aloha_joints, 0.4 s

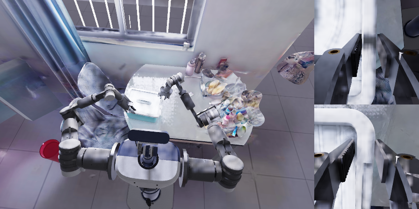R joints -29 98 55 -62 26 100 44, 616 -35 218, 27 12 -96, -8 -99 -14, 27. L joints -139 -63 151 -111 -64 85 28, 472 184 207, 4 -39 -92, -99 11 -9, 21. Camera -194 -41 1428, 52 3 -85, 9 -100 2
[-2.425, -1.091, 2.640, -1.936, -1.110, 1.486, 0.489, 0.28, -0.499, 1.706, 0.957, -1.083, 0.448, 1.747, 0.760, 0.36]

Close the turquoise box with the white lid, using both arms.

[-2.438, -1.066, 2.666, -1.935, -1.123, 1.457, 0.490, 0.13, -0.474, 1.704, 0.915, -1.049, 0.489, 1.726, 0.776, 0.22]
